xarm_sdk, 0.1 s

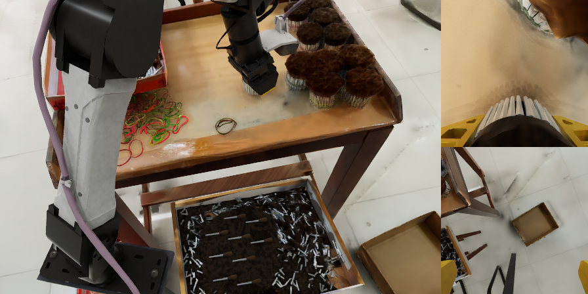R 272 -347 303, 45 3 -89, 2 -100 -2, 94. L 416 113 24, 9 -18 -98, -78 -62 4, 48. Camera -71 61 518, 52 17 -83, 18 -98 -8
right.set_servo_cartesian([271.7, -347.4, 303.5, -178.7, -26.7, 0.7])
right.set_gripper_position(849)
left.set_servo_cartesian([416.0, 113.0, 24.2, 177.5, -11.1, -51.2])
left.set_gripper_position(437)

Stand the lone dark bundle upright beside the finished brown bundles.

right.set_servo_cartesian([271.7, -347.3, 303.6, -178.7, -26.7, 0.7])
right.set_gripper_position(850)
left.set_servo_cartesian([438.2, 111.1, 33.4, 179.4, -13.9, -52.0])
left.set_gripper_position(293)
